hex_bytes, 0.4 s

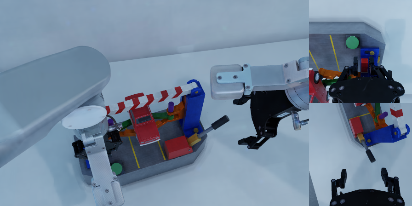R 161 520 302, -36 92 19, -3 -21 98, 69. L -107 617 282, -2 99 10, -95 1 -32, 21. Camera 731, 0 84 55, 100 0 0

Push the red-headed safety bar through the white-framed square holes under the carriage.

8008008008008008000087EF7FE7167FE7F9805AAB
